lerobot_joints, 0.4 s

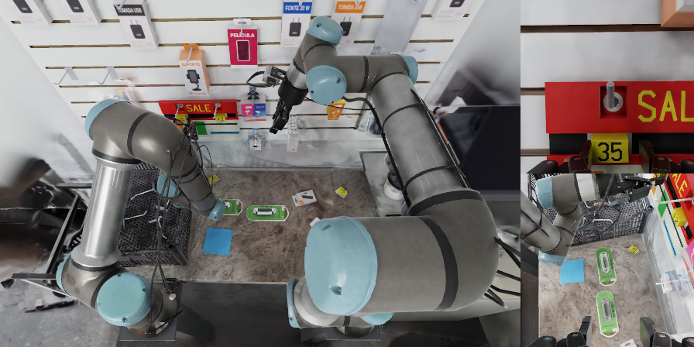R joints 91 -93 94 -92 -71 -258, 469 -75 535, 1 32 -95, 98 -18 -5, 52. L joints 65 -43 126 -262 -64 -180, 648 272 372, 100 0 -1, 0 -100 0, 51. Camera -128 -32 1162, 55 0 -83, 0 -100 0
{"right_j1.pos": 91.4, "right_j2.pos": -92.8, "right_j3.pos": 94.3, "right_j4.pos": -92.2, "right_j5.pos": -71.4, "right_j6.pos": -258.0, "right_grip.pos": 59, "left_j1.pos": 64.6, "left_j2.pos": -43.1, "left_j3.pos": 126.2, "left_j4.pos": -262.5, "left_j5.pos": -64.0, "left_j6.pos": -180.2, "left_grip.pos": 58}

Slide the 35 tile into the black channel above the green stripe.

{"right_j1.pos": 91.4, "right_j2.pos": -92.8, "right_j3.pos": 94.3, "right_j4.pos": -92.2, "right_j5.pos": -71.4, "right_j6.pos": -258.0, "right_grip.pos": 59, "left_j1.pos": 60.3, "left_j2.pos": -43.3, "left_j3.pos": 125.5, "left_j4.pos": -261.8, "left_j5.pos": -59.8, "left_j6.pos": -180.2, "left_grip.pos": 58}
